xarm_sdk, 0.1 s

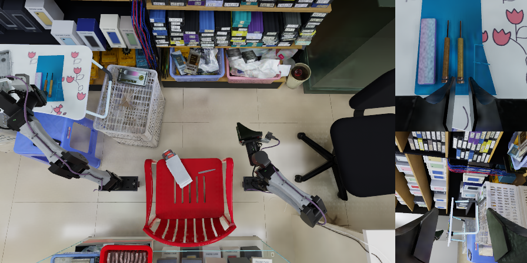R 267 -234 669, 98 19 0, 2 -13 -99, 69. L 404 681 743, 88 4 -48, 4 -100 0, 18. Camera -16 -5 1738, 23 -2 -97, 0 -100 2
right.set_servo_cartesian([266.8, -234.4, 669.2, -90.1, -7.6, -79.2])
right.set_gripper_position(672)
left.set_servo_cartesian([403.6, 681.5, 742.9, -179.8, -61.4, 2.1])
left.set_gripper_position(176)

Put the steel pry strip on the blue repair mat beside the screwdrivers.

right.set_servo_cartesian([266.7, -234.2, 669.4, -90.1, -7.6, -79.2])
right.set_gripper_position(681)
left.set_servo_cartesian([401.5, 645.3, 749.4, -178.0, -60.8, -0.5])
left.set_gripper_position(177)
